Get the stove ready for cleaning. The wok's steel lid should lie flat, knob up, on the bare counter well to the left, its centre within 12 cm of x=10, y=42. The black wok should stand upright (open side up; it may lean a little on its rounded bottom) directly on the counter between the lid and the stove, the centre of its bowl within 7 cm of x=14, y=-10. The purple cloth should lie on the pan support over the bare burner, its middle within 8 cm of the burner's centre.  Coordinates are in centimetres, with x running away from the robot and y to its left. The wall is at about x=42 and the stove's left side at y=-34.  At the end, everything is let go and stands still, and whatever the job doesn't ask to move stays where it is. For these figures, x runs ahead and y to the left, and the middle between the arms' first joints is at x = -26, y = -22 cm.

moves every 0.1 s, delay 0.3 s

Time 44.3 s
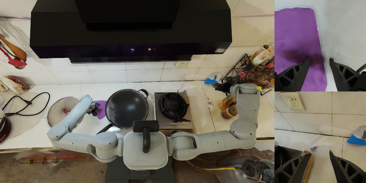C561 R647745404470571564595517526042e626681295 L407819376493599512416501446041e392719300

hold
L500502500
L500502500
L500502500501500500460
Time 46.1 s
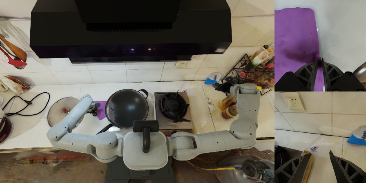C561 R647745404470571564595517526042e626681295 L408813375493599511416500446010e392717299

L498497501
L498497501
L498497502
L498497502
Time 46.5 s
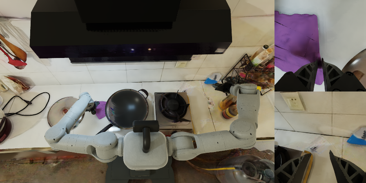C561 R647745404470571564595517526042e626681295 L407809376493599511416500446010e391716298

L498498501
L498499501
hold
hold
hold
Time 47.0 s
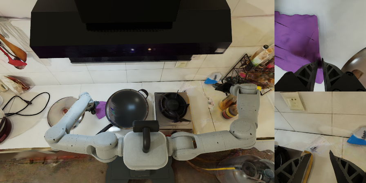C561 R647745404470571564595517526042e626681295 L407808376493599512416500446010e391716297

hold
L500490500
L500480500
L500465501
L500455501
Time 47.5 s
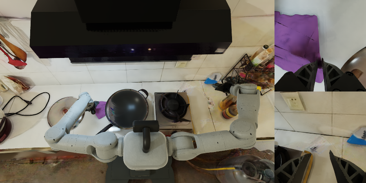C561 R647745404470571564595517526042e626681295 L407807376493599512416500446010e391715297

L501447501502500499490
L503445500504500498490
L506445497507501496490
L510446494509501495490
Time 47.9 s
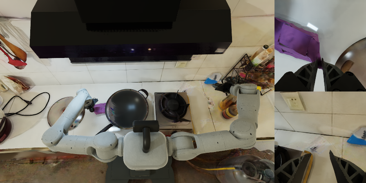C561 R647745404470571564595517526042e626681295 L408788376494599512416502446010e390710292

L512448490512501494490
L516449488514501493490
L515449486514501493490
L516449486514502492490
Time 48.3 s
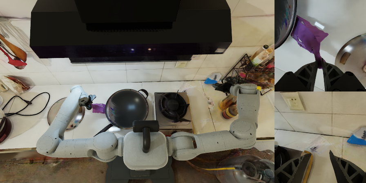C561 R647745404470571564595517526042e626681295 L413769374503597523415515449010e390705282

L516450486515501492490
L516450486515501492490
L516452487514501493490
L514455489513500493490
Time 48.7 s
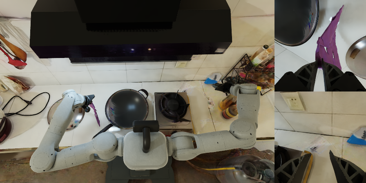C561 R647745404470571564595517526042e626681295 L420749368516589542417535456010e394699265

L511466491510501494491
L507475493507500496491
L504488496503500498491
L501496499
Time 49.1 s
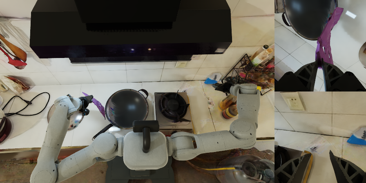C561 R647745404470571564595517526042e626681295 L426732363526579556421551465010e398699252

hold
hold
hold
L502500501e499501501
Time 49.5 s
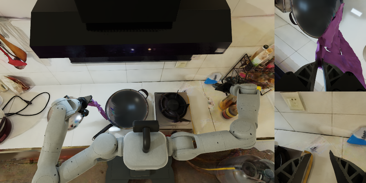C561 R647745404470571564595517526042e626681295 L427729363527577558422553466010e400699249

L504499505501501498491e497502504
L508496511502502496491e494504510
L512495516502503495491e490505516
L518493521502504493491e487506523
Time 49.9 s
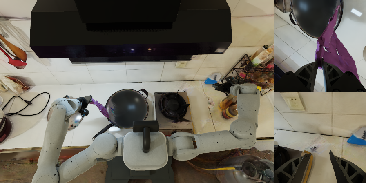C561 R647745404470571564595517526042e626681295 L428729363528576558422554467010e399700251

L523491525502505491491e486507529
L527489528502506489491e485508534
L532488531502507488491e486508540
L537487534502508488491e487508545
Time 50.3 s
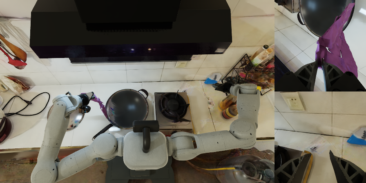C561 R647745404470571564595517526042e626681295 L434726371538572558426561472010e395702259

L543485535502509488491e489507551
L549484535501510488491e492506556
L554483535500510488491e497503560
L560481534499511488491e502500563
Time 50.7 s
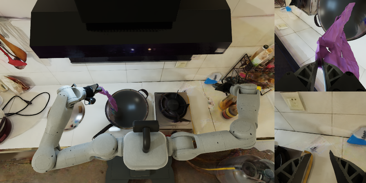C561 R647745404470571564595517526042e626681295 L451720385557562554437575482010e391705279

L565481532498511489491e508498565
L571485529496511490491e514497567
L577487525496512491491e521494566
L581485521496512493491e528490565
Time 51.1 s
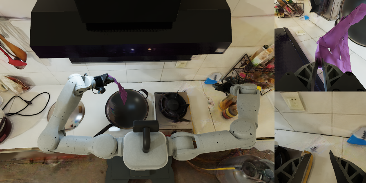C561 R647745404470571564595517526042e626681295 L471713397572553545447584488010e392705300

L584488516495511495491e534488562
L587489510495511496491e540485558
L589492504496510498491e546484552
L590494499496510499491e551482547
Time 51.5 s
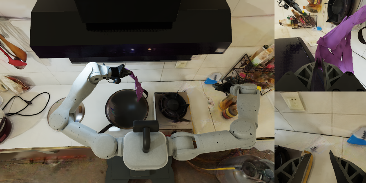C561 R647745404470571564595517526042e626681295 L502708405583547530454588489010e403702324

L590497492496510500491e555481541
L587502489497508502491e558481535
L585504483498508504491e559481528
L582507478498508505491e561482522
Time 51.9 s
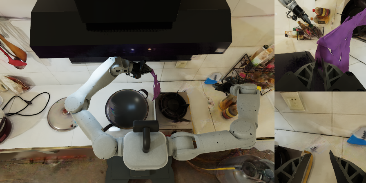C561 R647745404470571564595517526042e626681295 L541706404587547515454588489010e425695344

L578509476499506505491e559483516
L572512474500505505491e557485510
L565513471500506505491e554487505
L559514471501505505491e551489501
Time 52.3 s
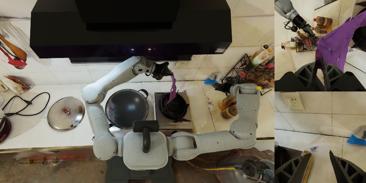C561 R647745404470571564595517526042e626681295 L569709397585552507449585491010e445689352

L553515473501504505491e546491498
L546515473501503504491e542493496
L539514477502502504491e535494494
L532512479502502504491e530496494
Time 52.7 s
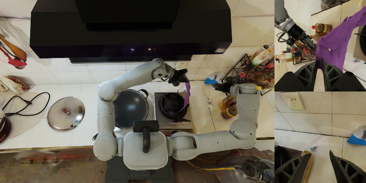C561 R647745404470571564595517526042e626681295 L592714385582557501443582495010e465685353

L525510483502502503491e524497494
L517508487e517498495
L510505493e510499497
L504502498e505500499
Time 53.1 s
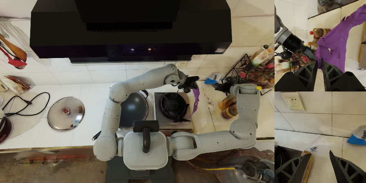C561 R647745404470571564595517526042e626681295 L606719376579561500439579499010e478683350

hold
hold
hold
hold
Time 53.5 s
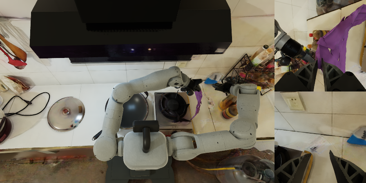C561 R647745404470571564595517526042e626681295 L607720375579561501439579499010e480682350

hold
hold
hold
hold
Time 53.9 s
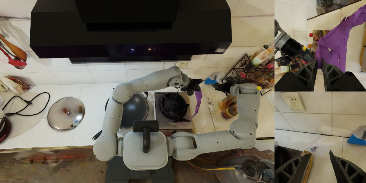C561 R647745404470571564595517526042e626681295 L607720375579561501439579499010e480682349

hold
hold
L482520502501501508491e494498500
L437564505501503525491e479493502
L395592508499503536491e465490502
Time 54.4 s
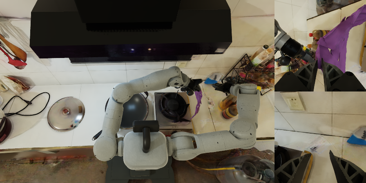C561 R647745404470571564595517526042e626681295 L607720375579561501439579499010e479682350

L402574509499501530491e467492501
L451532505499500514491e483496500
L488506501500500503491
hold
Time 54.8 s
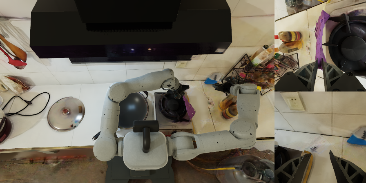C561 R647745404470571564595517526042e626681295 L576749378549587499413549502010e473680350

hold
L498500501
L498500501
hold
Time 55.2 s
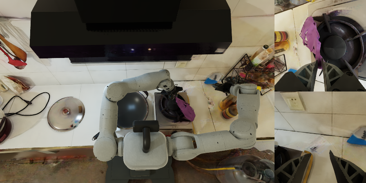C561 R647745404470571564595517526042e626681295 L573750378547588498412547502010e470679350

hold
hold
L496504502500500501491
L492509503500500502491
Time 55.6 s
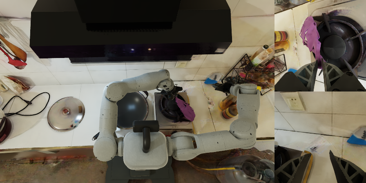C561 R647745404470571564595517526042e626681295 L573750378547588499412547502010e469679350

L490512503500500503491
L490513502499500504491
L490513502499500504491
L491513503499501503491
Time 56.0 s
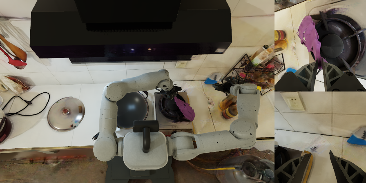C561 R647745404470571564595517526042e626681295 L571753379545589500411545502010e469680351

L491513502500501503491
L493511501
L494511501499500502491
L493513502499500503491
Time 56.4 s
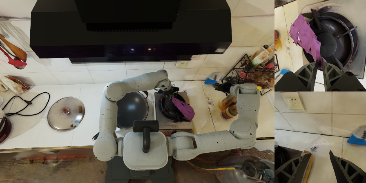C561 R647745404470571564595517526042e626681295 L567757381541591499409541503010e469681351

L492515502499500504491
L494516500499500504491
L494516500500500503491
L494516500500501503491
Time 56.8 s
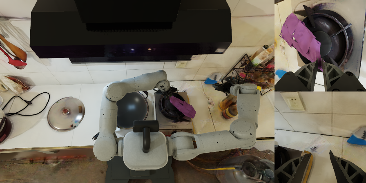C561 R647745404470571564595517526042e626681295 L564762382537593499407537502010e469682352

L493516500499501503491
L495512500499500503491
L496513499499500503491
L497515499500501503491
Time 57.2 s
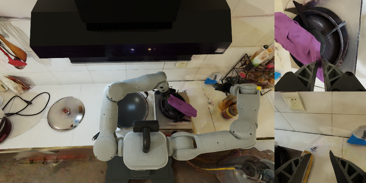C561 R647745404470571564595517526042e626681295 L561767384533594500406533502010e470684352

L497517499500501504491
L497517499499500503491
L497517499499500503491
L497516499499501503491
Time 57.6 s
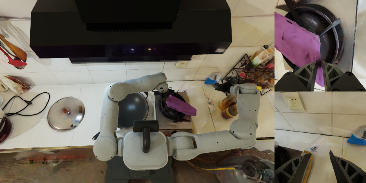C561 R647745404470571564595517526042e626681295 L559771384530595500405530502010e471685352

L498516497499501503491
L498516497499501503491
L499511497499500503523
L500506497500500501523
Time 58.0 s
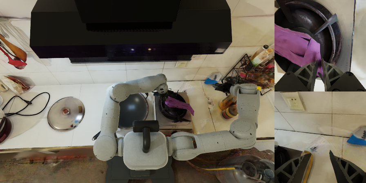C561 R647745404470571564595517526042e626681295 L558777385526596500404526502010e473687353

L501503498500500500517
L500502498
hold
L500501498
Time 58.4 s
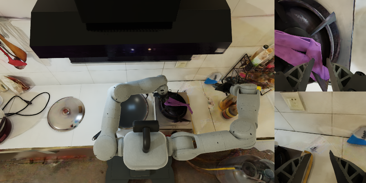C561 R647745404470571564595517526042e626681295 L558779385525597500403525502031e474689353

L500501498
L499493499499500498500
L498484499500499497500
L494468501501497493505
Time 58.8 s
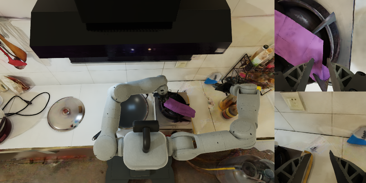C561 R647745404470571564595517526042e626681295 L558779384525597499403525502031e473687353

L491457500501496491505
L483453502502495490506
L481454500502495490500
L475455499501495490500
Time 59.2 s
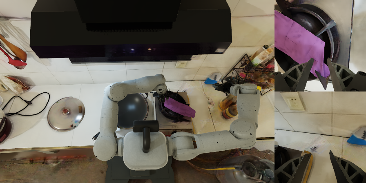C561 R647745404470571564595517526042e626681295 L555767383534594500406534499036e463683352

L473456498501495490500
L474464499502496492500
L477470499502497493500
L487483500501498496500
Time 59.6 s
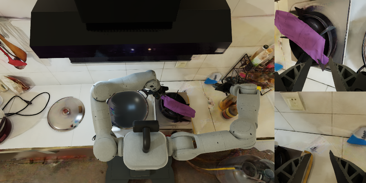C561 R647745404470571564595517526042e626681295 L545751382546589503411546493038e447677348

L496492501
L501498499
L501498500
L500498500
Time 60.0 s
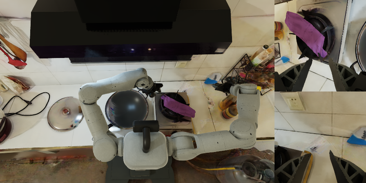C561 R647745404470571564595517526042e626681295 L541746382549587504414550491038e439675344

L500498500
hold
hold
hold
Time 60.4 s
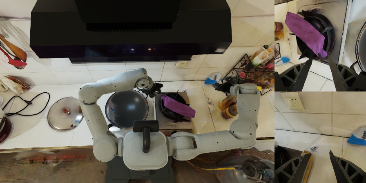C561 R647745404470571564595517526042e626681295 L541746381550587504414550492038e439674344

hold
hold
hold
hold
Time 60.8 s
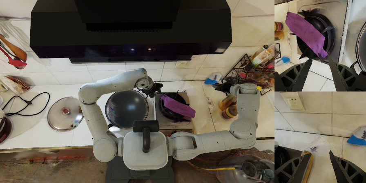C561 R647745404470571564595517526042e626681295 L541746382550587505414550492038e438674344

hold
hold
hold
hold
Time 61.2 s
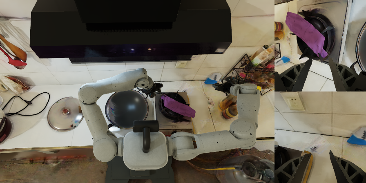C561 R647745404470571564595517526042e626681295 L541746382550587505414550492038e438674344

done
